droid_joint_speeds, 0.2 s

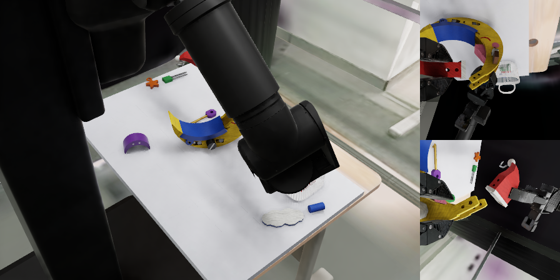R joints -14 -42 67 -74 -5 -41 -2, 346 -17 184, 46 87 -15, 85 -38 38, 34. L joints -85 56 -119 -91 122 48 -27, 319 123 254, -17 -83 -53, -9 -53 85, 25. Camera -320 -720 898, 45 58 -68, 79 -61 0

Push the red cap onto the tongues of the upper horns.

[0.00, 0.00, 0.00, 0.00, 0.00, 0.00, 0.00, 1.00, 0.12, 0.00, -0.04, 0.02, 0.83, 0.08, 0.40, 1.00]
